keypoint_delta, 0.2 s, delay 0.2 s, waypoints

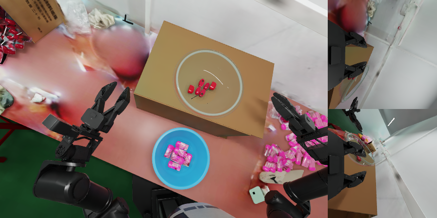R 502 470 163, -58 9 81, 73 50 46, 56. L -82 482 178, 48 -1 88, 79 -43 -44, 55. Camera 910, 13 97 21, 99 -14 0

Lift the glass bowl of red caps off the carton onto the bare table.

R489490511503516503499512495 L523492509501504502493511502
